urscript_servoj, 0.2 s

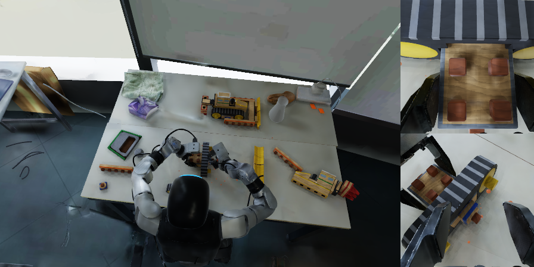R joints -42 -49 22 -22 78 62 -16, 336 -71 85, 63 48 -61, 59 -80 -2, 50. L joints -72 36 -68 35 -37 16 -61, 339 10 25, -3 -66 -75, -100 1 4, 63. Camera -153 -39 1107, 51 3 -86, 7 -100 0
servoj([-0.7265, -0.8561, 0.3855, -0.3765, 1.3616, 1.0738, -0.2792]) # right
rq_move(99) # right
servoj([-1.2650, 0.6235, -1.1845, 0.6131, -0.6422, 0.2715, -1.0638]) # left
rq_move(59) # left

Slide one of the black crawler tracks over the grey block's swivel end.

servoj([-0.7786, -1.0019, 0.4546, -0.2853, 1.1260, 0.9856, 0.1560]) # right
rq_move(100) # right
servoj([-1.2628, 0.6324, -1.1850, 0.6032, -0.6457, 0.2854, -1.0551]) # left
rq_move(184) # left
